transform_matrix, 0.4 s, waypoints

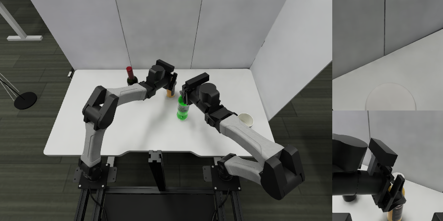R 324 -118 226, 85 48 -23, 49 -87 0, 26. L 485 -63 114, 74 -55 -38, -59 -81 1, 49. Camera -182 -47 876, 53 1 -85, 0 -100 -2
right matrix: 0.194 0.494 0.848 0.324 0.115 -0.870 0.480 -0.118 0.974 0.004 -0.225 0.226; gripper: 0.026
left matrix: 0.312 -0.592 0.743 0.485 -0.221 -0.806 -0.549 -0.063 0.924 0.007 -0.382 0.114; gripper: 0.049

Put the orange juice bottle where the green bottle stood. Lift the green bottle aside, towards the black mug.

right matrix: 0.222 0.498 0.838 0.322 0.124 -0.867 0.483 -0.117 0.967 -0.003 -0.254 0.220; gripper: 0.000
left matrix: 0.313 -0.602 0.735 0.484 -0.230 -0.798 -0.557 -0.065 0.922 0.005 -0.388 0.111; gripper: 0.007
